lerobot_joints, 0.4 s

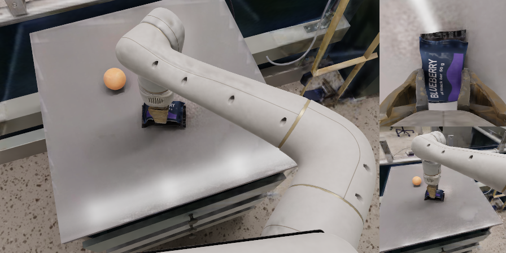R joints 17 15 33 77 -9 89 -209, 518 32 34, 0 0 -100, -98 21 0, 50. Camera 154 4 740, 40 -4 -91, -12 -99 -1
{"j1.pos": 16.9, "j2.pos": 15.3, "j3.pos": 32.6, "j4.pos": 77.4, "j5.pos": -9.0, "j6.pos": 89.2, "j7.pos": -209.3, "grip.pos": 31}

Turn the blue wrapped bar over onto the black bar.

{"j1.pos": 16.5, "j2.pos": 15.2, "j3.pos": 33.2, "j4.pos": 78.8, "j5.pos": -9.0, "j6.pos": 88.0, "j7.pos": -209.3, "grip.pos": 27}
